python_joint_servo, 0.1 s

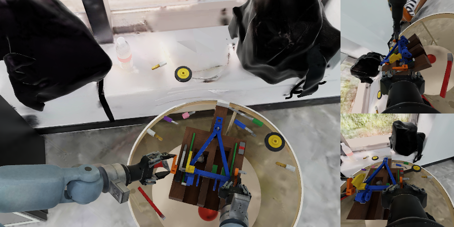R joints -147 -54 82 131 109 22 74, 444 -75 163, 74 10 -66, 14 -99 0, 9. L joints -19 -8 89 -128 -7 9 -6, 399 126 164, 61 -59 -53, -68 -6 -73, 62. Camera 129 17 1232, 37 15 -92, 39 -92 0
right.servo_j([-2.558, -0.944, 1.440, 2.281, 1.907, 0.388, 1.291])
right.gripper.move(0.009)
left.servo_j([-0.330, -0.145, 1.553, -2.234, -0.114, 0.150, -0.105])
left.gripper.move(0.062)

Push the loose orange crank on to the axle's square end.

right.gripper.move(0.000)
left.servo_j([-0.309, -0.162, 1.566, -2.196, -0.073, 0.103, -0.164])
left.gripper.move(0.027)
